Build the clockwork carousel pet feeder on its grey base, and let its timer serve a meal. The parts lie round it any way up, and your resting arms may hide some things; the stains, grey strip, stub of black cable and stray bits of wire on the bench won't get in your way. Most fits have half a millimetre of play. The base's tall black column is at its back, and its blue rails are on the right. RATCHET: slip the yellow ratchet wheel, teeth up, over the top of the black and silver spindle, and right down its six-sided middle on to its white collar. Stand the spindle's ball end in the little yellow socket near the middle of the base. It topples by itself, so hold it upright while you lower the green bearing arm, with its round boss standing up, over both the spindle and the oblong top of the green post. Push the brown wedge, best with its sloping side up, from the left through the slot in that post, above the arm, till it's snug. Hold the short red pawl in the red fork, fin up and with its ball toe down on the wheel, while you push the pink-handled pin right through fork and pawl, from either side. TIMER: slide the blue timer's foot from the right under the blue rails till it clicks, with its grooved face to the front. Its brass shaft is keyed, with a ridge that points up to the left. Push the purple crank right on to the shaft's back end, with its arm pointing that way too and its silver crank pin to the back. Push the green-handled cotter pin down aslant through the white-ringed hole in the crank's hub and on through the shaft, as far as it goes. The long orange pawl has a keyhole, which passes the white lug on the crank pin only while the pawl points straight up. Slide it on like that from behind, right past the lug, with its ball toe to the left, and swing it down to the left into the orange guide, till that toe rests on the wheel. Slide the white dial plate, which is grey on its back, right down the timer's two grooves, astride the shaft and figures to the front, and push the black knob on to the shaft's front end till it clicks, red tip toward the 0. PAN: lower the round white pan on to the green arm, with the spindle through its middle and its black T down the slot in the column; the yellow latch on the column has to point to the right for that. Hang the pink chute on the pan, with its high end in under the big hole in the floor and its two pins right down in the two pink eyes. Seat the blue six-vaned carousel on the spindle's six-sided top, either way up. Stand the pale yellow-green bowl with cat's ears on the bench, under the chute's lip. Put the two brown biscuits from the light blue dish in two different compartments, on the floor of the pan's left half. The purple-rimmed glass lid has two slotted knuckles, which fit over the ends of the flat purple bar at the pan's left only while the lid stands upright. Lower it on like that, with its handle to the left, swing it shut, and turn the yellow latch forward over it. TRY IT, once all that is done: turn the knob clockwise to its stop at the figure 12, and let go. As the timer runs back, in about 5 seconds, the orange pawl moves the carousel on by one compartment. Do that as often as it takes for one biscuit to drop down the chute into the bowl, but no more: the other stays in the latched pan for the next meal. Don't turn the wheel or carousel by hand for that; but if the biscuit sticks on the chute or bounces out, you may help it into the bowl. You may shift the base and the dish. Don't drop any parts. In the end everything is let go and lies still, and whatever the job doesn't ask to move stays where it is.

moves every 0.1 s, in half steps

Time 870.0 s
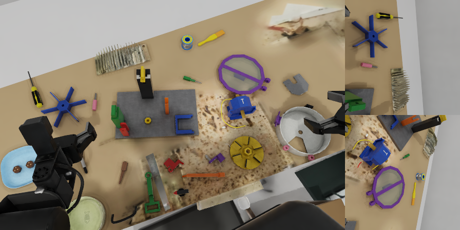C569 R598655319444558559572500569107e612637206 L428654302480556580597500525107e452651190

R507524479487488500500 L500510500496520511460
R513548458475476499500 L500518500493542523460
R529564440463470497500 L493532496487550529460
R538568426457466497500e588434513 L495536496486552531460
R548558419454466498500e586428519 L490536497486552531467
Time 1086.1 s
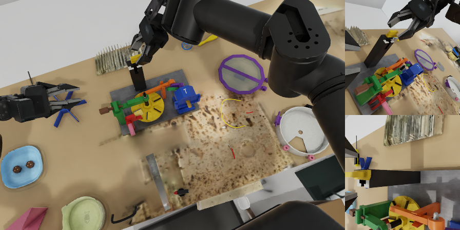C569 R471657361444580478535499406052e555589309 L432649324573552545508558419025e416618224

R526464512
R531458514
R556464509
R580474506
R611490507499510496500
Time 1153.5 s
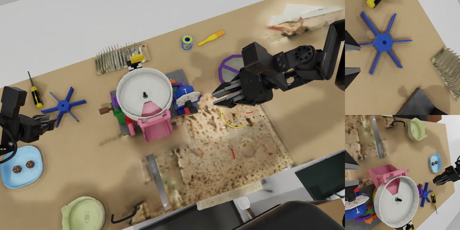C569 R528637314428569495492499600017e640577279 L397684316521583551594498466025e405604212

L453556531486466512500
L483530522492482506500
L496504507
L493494502e501508496
L496496501e501508496
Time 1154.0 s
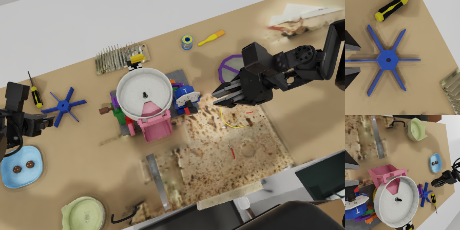C569 R528637314428569495492499600017e640577279 L393689320511587549597501477025e408607220

hold
hold
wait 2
L504512508
L506524514
L507534517
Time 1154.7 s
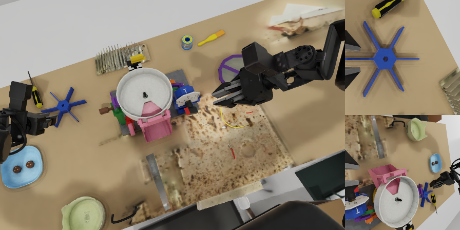C569 R528637314428569495492499600017e640577279 L394692322512586549597500477025e410609222

L505536516
L503536516
L503536518
L500530513
L501522509
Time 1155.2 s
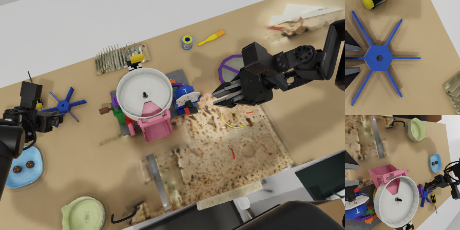C569 R528637314428569495492499600017e640577279 L395700326512586549597500477025e416613229

L499512504
L500506500
hold
hold
hold
L499500497500498500475
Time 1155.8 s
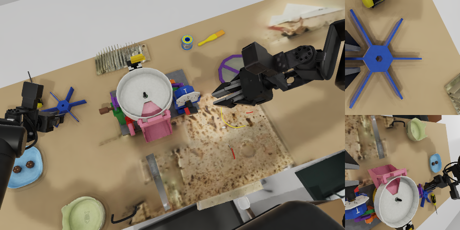C569 R528637314428569495492499600017e640577279 L396701326511586549597500477020e417613231

L498500499500498500475
L498500499500500500486
hold
hold
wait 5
L500482500
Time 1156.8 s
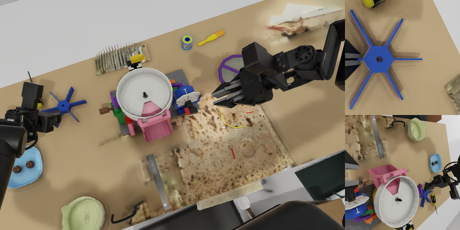C569 R528637314428569495492499600017e640577279 L396701326511587549597500477003e416613230

L500466500
L499442504
L500428506
L500448508
L501478509
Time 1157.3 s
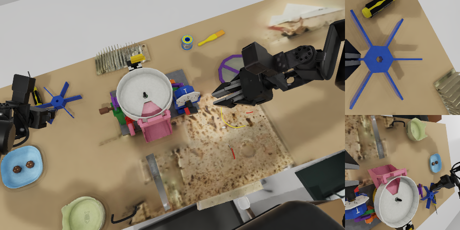C569 R528637314428569495492499600017e640577279 L395690326511587549597500477004e412608227

L501496503
hold
L501496503
L501496503
L501496503
L501496503
L501496503
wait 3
L516462501500510500498
L532424499497520501498
L553400504499524504498
L574400504498522506498
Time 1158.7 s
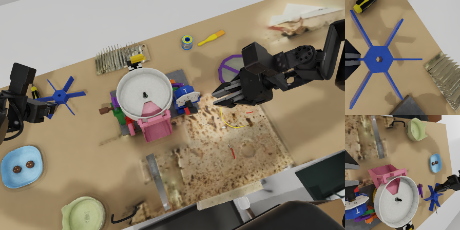C569 R528637314428569495492499600017e640577279 L404675326516588545594500465003e408602225

L591408503497522503498
L597412505499520504498
L599418504499520504498
L605420506499520502498
L611428505499520502498e515488534
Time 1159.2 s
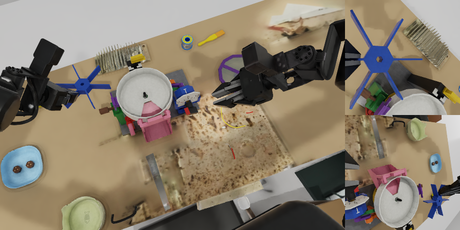C569 R528637314428569495492499600017e640577279 L429655326522590539586501450003e408594229

L613434506499520502498e521490540
L620446506499522502498
L622452505499522504498
L625480503497526503498
L625504503497530503498
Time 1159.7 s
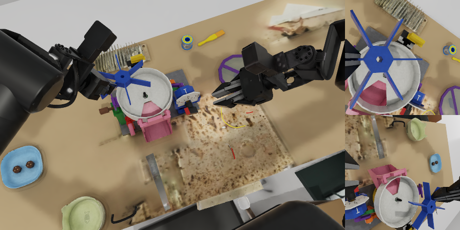C569 R528637314428569495492499600017e640577279 L460645327527591531574501433003e415592240

L584546499496528505498
L546572500496524505498e516502517
L511554497495512503498e505498506
L501520498
L496500505
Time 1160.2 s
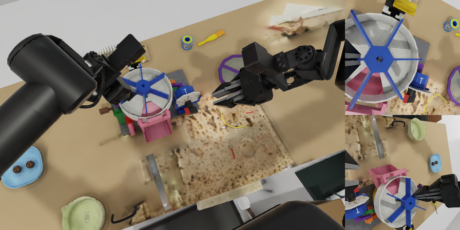C569 R528637314428569495492499600017e640577279 L470654326530592525564500423003e419592244

hold
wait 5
L500512500506500495498
L500524500510502488498
L495536496509502486498
L497536497509502486498
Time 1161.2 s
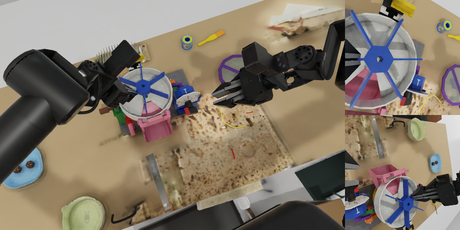C569 R528637314428569495492499600017e640577279 L469658328537588531563501422003e416596240

L499524496505500491498
L498512493
hold
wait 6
L501502498
L501504498498500499498
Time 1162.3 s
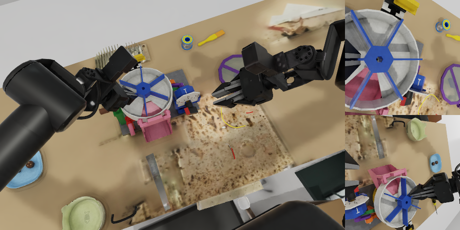C569 R528637314428569495492499600017e640577279 L469661327539586532563500423003e415599238

L501508498
L500512500
L502516501
L502516501
L501510498
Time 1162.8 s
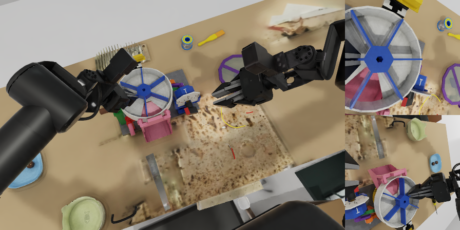C569 R528637314428569495492499600017e640577279 L469663327540586532563499423003e415600238

L500506500
hold
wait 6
L500506500500502500498
L497512501500504500498
L497514501
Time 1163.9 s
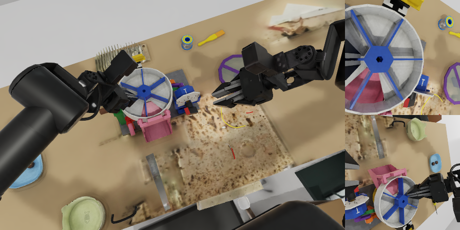C569 R528637314428569495492499600017e640577279 L469665327540586531562500421003e416600238

L500514500
L500514500
L500514500
L500508500
hold
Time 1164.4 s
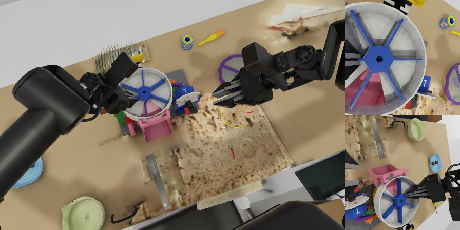C569 R528637314428569495492499600017e640577279 L469667327540586531562500421003e416601238

L501504498
L501504498
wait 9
L501504498499500502524
L501504498499500502524
L501502498500500500518
L498500499500500500505
hold
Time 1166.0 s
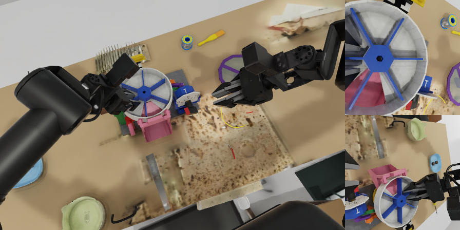C569 R528637314428569495492499600017e640577279 L469668327539586531562500421026e416601238

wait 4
L491482495
L485466489
L478450485
L476442484
L465452464497504503500
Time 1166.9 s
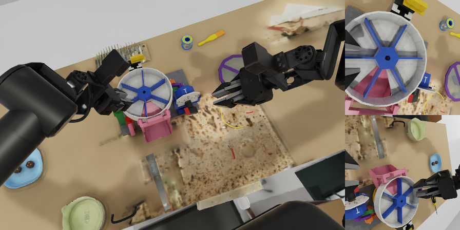C569 R528637314428569495492499600017e640577279 L464659323540587530561499421026e411596233

L457464445493510508500
L442488423493508510500
L436504409495508509500
L433518399494506506500
L435522398494506506500
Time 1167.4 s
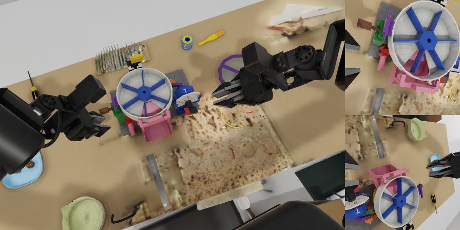C569 R528637314428569495492499600017e640577279 L449658301535591522555499417026e402590215

L437528401494506506500e475500400
L439532401494506505500e483502398
L442538398494504505500
L442542398494504505500
L446548399492506504500
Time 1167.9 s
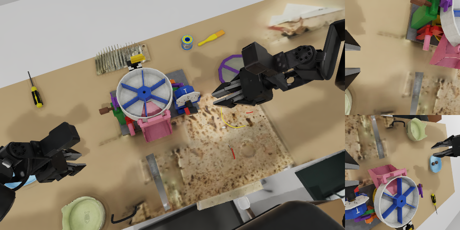C569 R528637314428569495492499600017e640577279 L433667276531594517551498414026e399589191

L446554399492506506500
L451562403492506506500
L454568406490506505500
L471572430490506505500
L487572454489506507500
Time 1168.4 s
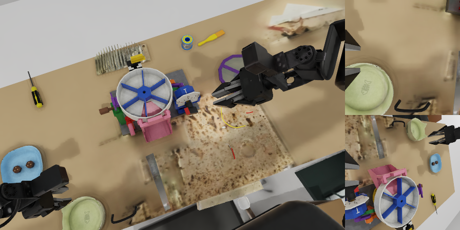C569 R528637314428569495492499600017e640577279 L421683256526596508545496411026e400588177

L500542479495504503500
L502514492
hold
hold
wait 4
L508512502497506501500
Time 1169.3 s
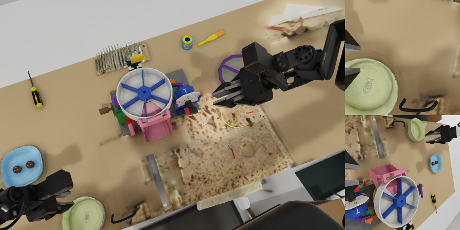C569 R528637314428569495492499600017e640577279 L422686254525597507544495410026e400589178

L514526502496512501500
L520534502496512499500
L516538501498508499500
L514538502
L513538500
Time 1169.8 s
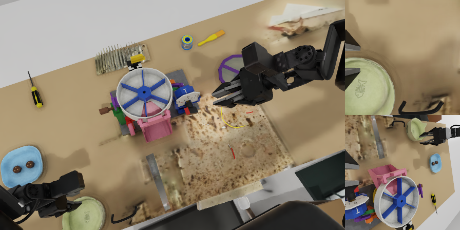C569 R528637314428569495492499600017e640577279 L425695255526597503538493408026e400593184

L510532501
L509526499
L506512500
L504504499
hold
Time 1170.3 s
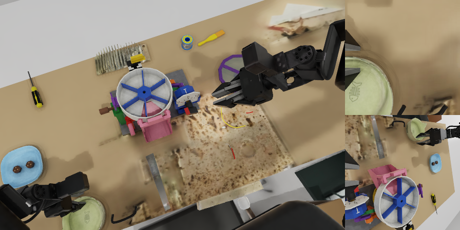C569 R528637314428569495492499600017e640577279 L426699255526597503537493408026e400595186

hold
L501500503500500500474
L502500501500500500474
L500500500500500500486
hold
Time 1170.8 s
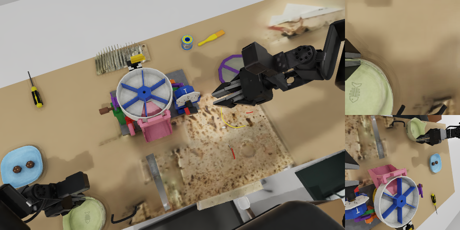C569 R528637314428569495492499600017e640577279 L426699255526597503537493408005e400594186

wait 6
L500484500
L500468500
L499444504
L498430506
L498454508
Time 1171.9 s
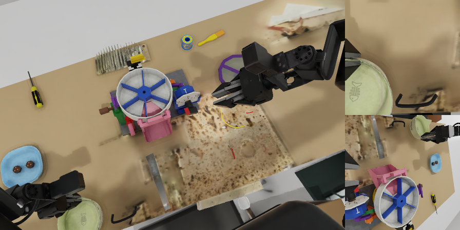C569 R528637314428569495492499600017e640577279 L427689254526597502537492408005e400591182

L498482508
L499496502
L499496502
L499496502
L499496502
L499496502
L501496503
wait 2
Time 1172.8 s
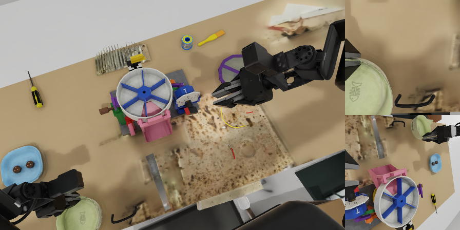C569 R528637314428569495492499600017e640577279 L427688255526597503537493408005e400591182

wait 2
L509512505500478500497
L518524510500456500497
L550526520501446498496
L574520531500440500497
L592512541500446500497
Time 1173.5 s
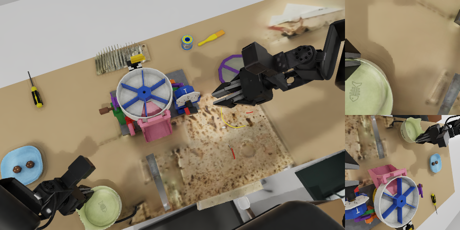C569 R528637314428569495492499600017e640577279 L437693260521597515575494434005e400595189

L564504528501470498497
L559504531501470498497
L541506523499470502497
L570502532499470497497
L549502524500472500497
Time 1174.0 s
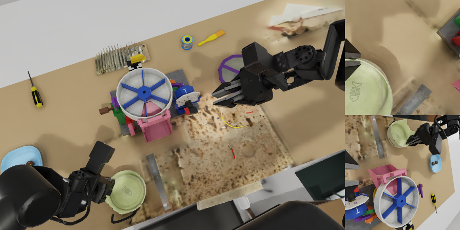C569 R528637314428569495492499600017e640577279 L452693268516597521591494459005e403604200

L575502534501466496497e526558531
L547504523500472500497e521548519
L577502528499466496497
L587500544500442500497
L605502539499440496497
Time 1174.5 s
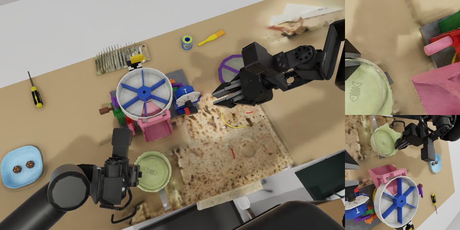C569 R528637314428569495492499600017e640577279 L470692278506596527600495498005e410618208

L585506529497440497497
L557506518499446497497
L536508505499452496497
L515506498499474497497
L510504495
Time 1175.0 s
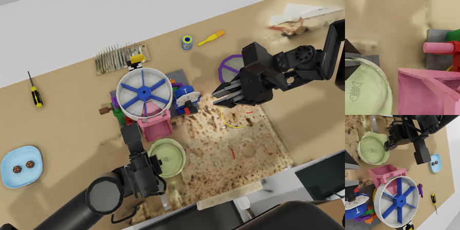C569 R528637314428569495492499600017e640577279 L481693282497596527593493535005e420630211

hold
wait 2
L499516502
L499532504
L491528514
L488516526
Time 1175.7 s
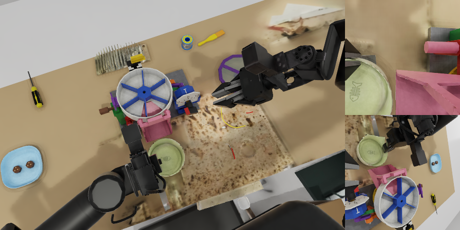C569 R528637314428569495492499600017e640577279 L480697284497596526593493536005e421631212

L484504539
L482500543
L486500538
L481498540
L484502533e496486520
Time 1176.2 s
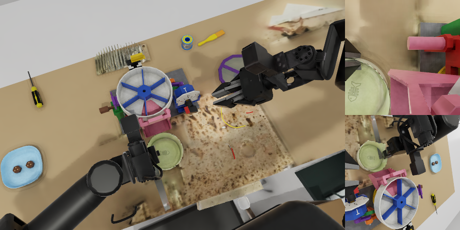C569 R528637314428569495492499600017e640577279 L479699290499597525594492534005e422630216

L482504524505496504496e495488515
L483502516503496503496
L484500512
L484500512
L484500512
L484500512
L484500512
L484500512
L484500512
L484500512
L484500512
L484500512
L484500512
L484500512
L492500500501498503496
L498502487499498502496
